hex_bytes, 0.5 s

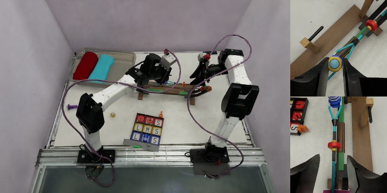R 243 733 535, -92 39 8, 12 9 99, 43. L 99 719 545, 67 52 52, 62 -1 -78, 21. Camera 944, -2 86 51, 100 2 0

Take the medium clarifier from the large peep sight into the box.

8008008008008008007818D47FD79B803837809D17
